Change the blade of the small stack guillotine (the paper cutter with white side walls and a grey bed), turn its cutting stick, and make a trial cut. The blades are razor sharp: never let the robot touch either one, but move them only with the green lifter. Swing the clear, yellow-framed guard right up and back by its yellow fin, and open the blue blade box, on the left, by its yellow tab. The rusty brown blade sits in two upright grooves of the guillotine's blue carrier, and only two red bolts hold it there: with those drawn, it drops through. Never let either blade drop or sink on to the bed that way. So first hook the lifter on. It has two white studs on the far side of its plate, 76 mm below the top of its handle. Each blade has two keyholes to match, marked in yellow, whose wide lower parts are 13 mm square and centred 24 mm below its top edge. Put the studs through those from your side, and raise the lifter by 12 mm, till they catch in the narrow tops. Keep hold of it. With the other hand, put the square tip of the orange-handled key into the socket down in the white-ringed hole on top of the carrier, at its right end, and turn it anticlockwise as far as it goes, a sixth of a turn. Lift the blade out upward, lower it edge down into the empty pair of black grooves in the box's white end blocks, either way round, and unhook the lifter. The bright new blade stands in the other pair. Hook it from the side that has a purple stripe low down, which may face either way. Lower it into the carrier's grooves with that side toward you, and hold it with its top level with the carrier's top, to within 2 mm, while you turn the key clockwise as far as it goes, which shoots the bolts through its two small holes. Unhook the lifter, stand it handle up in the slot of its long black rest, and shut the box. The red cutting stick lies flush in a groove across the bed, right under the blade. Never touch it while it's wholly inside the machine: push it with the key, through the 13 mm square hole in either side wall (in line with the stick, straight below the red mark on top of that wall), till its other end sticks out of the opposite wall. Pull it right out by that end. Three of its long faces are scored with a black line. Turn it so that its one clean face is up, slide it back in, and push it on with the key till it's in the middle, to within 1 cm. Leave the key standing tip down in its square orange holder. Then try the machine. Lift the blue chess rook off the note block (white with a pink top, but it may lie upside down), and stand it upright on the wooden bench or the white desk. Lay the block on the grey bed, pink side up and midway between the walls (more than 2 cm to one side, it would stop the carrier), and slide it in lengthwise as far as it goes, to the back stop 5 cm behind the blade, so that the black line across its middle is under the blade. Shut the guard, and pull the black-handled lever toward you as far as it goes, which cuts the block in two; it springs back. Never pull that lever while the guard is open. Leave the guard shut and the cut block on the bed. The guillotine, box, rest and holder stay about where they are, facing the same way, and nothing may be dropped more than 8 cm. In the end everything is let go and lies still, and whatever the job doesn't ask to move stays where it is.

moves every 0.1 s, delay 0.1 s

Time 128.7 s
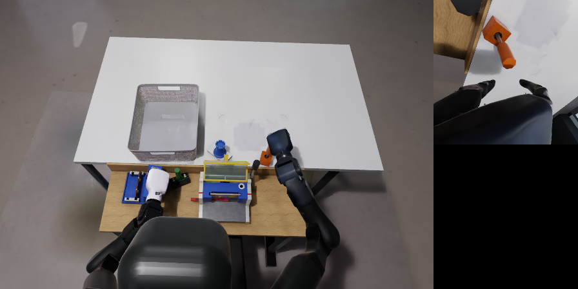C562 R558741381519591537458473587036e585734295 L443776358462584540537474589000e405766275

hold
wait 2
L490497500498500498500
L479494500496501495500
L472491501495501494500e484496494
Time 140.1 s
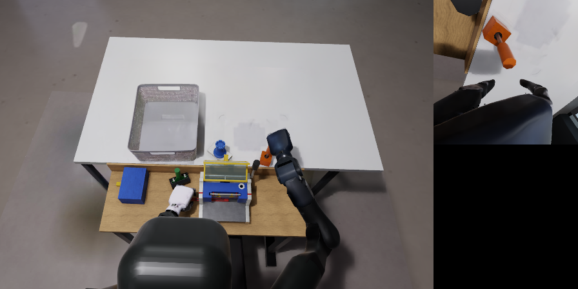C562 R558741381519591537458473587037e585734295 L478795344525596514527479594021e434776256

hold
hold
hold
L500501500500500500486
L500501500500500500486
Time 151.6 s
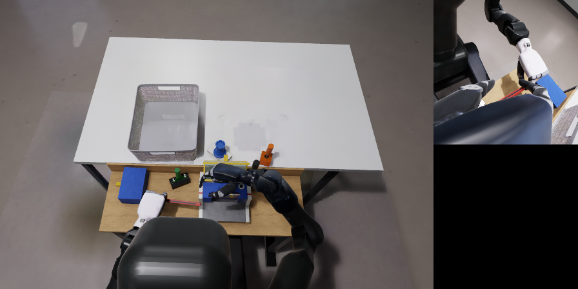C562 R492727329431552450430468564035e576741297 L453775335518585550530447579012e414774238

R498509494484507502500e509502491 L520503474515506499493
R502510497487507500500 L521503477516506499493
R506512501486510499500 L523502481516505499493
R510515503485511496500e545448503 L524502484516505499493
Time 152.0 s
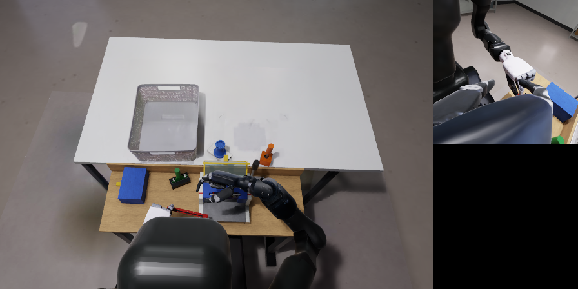C562 R489730325424534445437481575035e579740295 L460773326524569568536428560012e416773226

R518514510488514493500e540445504 L527499491516506499493
R521511513490515492500 L528498497516505499493
R520512510490514493500 L531496507517505499493
R518515508489514493500 L534493515518506499493
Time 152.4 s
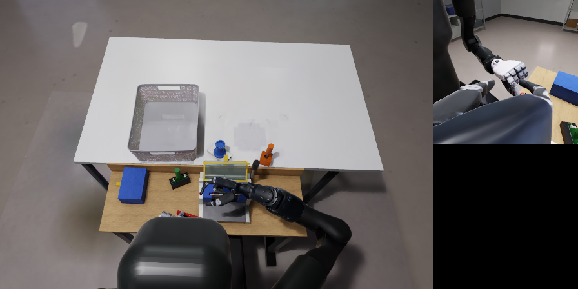C562 R492736325417526451450503586035e591725295 L470773322531551580538416538012e420773225

R513510505494509495500e512471502 L524494513511504499493
R512507505497507495500 L522494517509503499493
R512506506495508495500 L525492522510502499493
R514513503492509495500 L531492527511503499493
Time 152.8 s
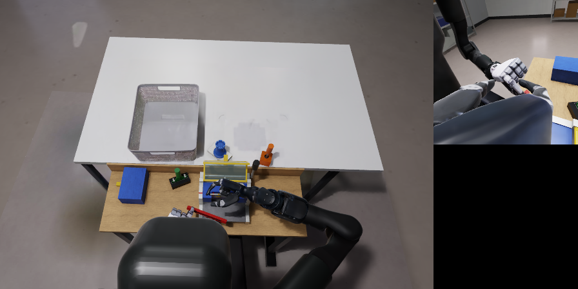C562 R496741326413526458462517591035e596716295 L479772328536537586539411523012e425775234

R510508502496506496500 L522491518508502499493
R513511503495508495500e506482500 L510494508503501500493
R518517502491512493500e506478500 L503497502
R524519503491514491500
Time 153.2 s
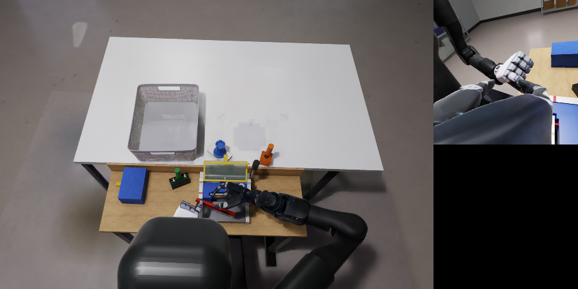C562 R501748326410527465473530592035e597711295 L486769333538530587538408515012e430776243

R526517503492514490500
R528520500490513489500e506478498
R529520499490513489500
R528514501493513490500
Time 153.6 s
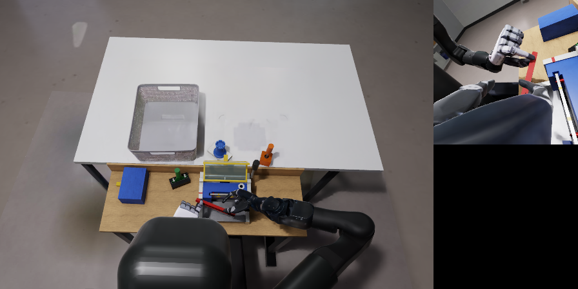C562 R510757325409534477495547588035e600705294 L487769333538530587538409515012e430776243

R525512498495511491500
R522511496495508492500
R513505499498504496500
R511504500498504497500
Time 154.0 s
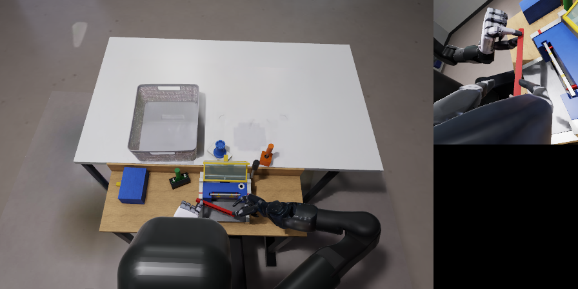C562 R518762323410541486512555583035e601700293 L487769333538530587538409515012e430776243

R511505499497505496500e497483505
R512507498497504496500e496480507
R507499503501502497500
R505496506502503498500
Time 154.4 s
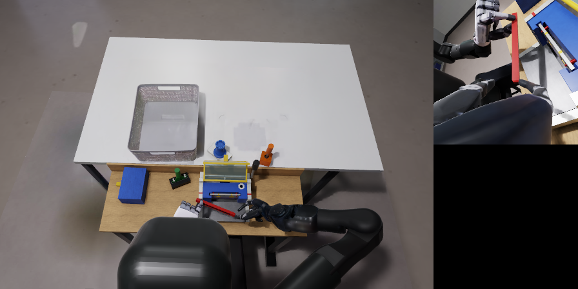C562 R522765321412545488519559579035e601696294 L487769333538530587538409515012e430776243

R507502500499503497500
R508504498498503497500e495486506
R508504499498503497500e493483508
R503498504
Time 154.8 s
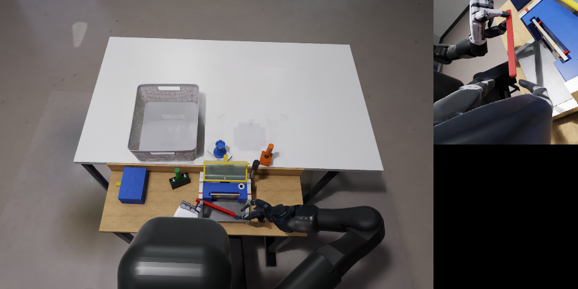C562 R526767320413548490525560576035e600693295 L487769333538530587538409515012e430776243

R499494506
R500499502
hold
hold
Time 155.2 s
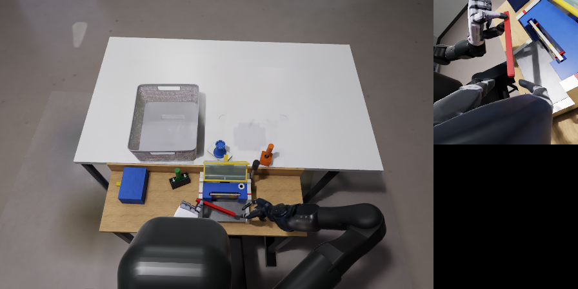C562 R526766322413549491525559577035e599691296 L487769333538530587538409515012e430776243

R495508501504500500500
R489514501507499501500
R487516496505499502500
R488515494502499501500e488511512
R489512495501499501500e487506513
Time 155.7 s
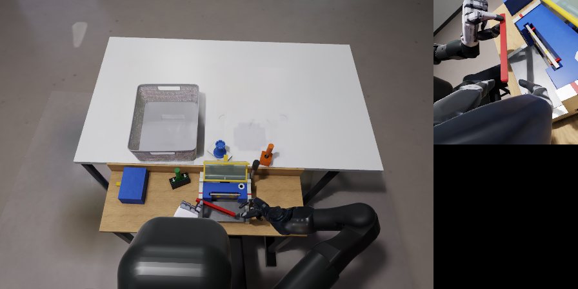C562 R524770323413549496526553581035e598695298 L487769333538530587538409515012e430776243

R487507499
R488502502503498501500
R492504499
R492504499
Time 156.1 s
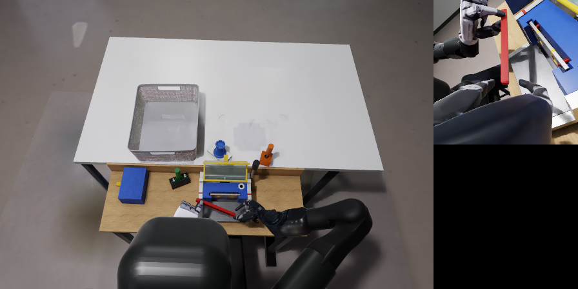C562 R520772322412548496524551583035e594698301 L487769333538530587538409515012e430776243

R492505498
R491505498
R494504499e492501507
R496502500e494498505
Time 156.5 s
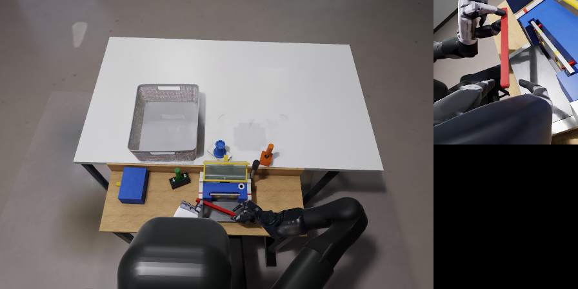C562 R518774322412548496524551583035e593699303 L487769333538530587538409515012e430776243

hold
R498498501500500500482
R499499501500500500482
R500500501500500500492
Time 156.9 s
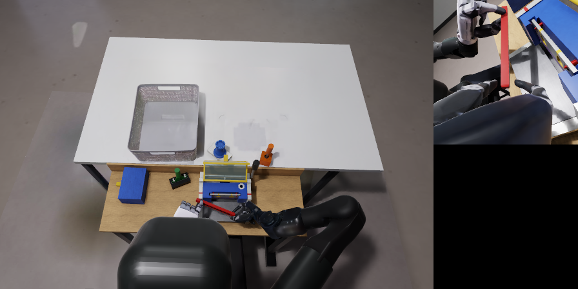C562 R517774322413548495524551582020e591699304 L487769333538530587538409515012e430776243

hold
hold
hold
R500500499500500500486
R500500500500500500486
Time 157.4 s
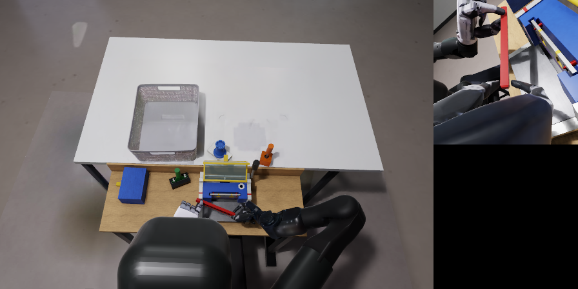C562 R517774322413548495524551583014e591699304 L487769333538530587538409515012e430776243

R500500500500500500494
R500500500500500500494
R500500500500500500494
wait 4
L500500500500500500514
L500500500500500500514
L500500500500500500509
